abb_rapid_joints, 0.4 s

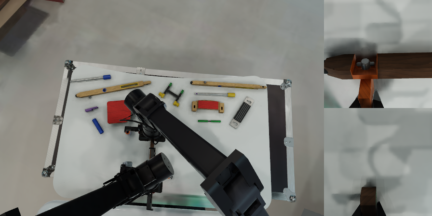R joints 46 144 112 -64 -8 46, 287 38 16, -21 2 -98, 0 -100 -2, 12. L joints -56 107 49 -17 7 -146, 165 6 29, -1 -29 -96, 100 0 -1, 9. Camera 226 3 759, 22 1 -98, 7 -100 0
T_ROB_R: MoveAbsJ [46.0,143.6,112.2,-64.1,-7.8,45.8], vmax, fine, tool0;
T_ROB_R: g_MoveTo 11.8;
T_ROB_L: MoveAbsJ [-56.4,106.9,48.9,-16.8,6.6,-146.4], vmax, fine, tool0;
T_ROB_L: g_MoveTo 8.5;

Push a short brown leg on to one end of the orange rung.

T_ROB_R: MoveAbsJ [46.0,143.2,112.0,-64.5,-6.7,45.7], vmax, fine, tool0;
T_ROB_R: g_MoveTo 0.0;
T_ROB_L: MoveAbsJ [-56.4,106.8,48.8,-16.4,6.8,-146.5], vmax, fine, tool0;
T_ROB_L: g_MoveTo 0.0;
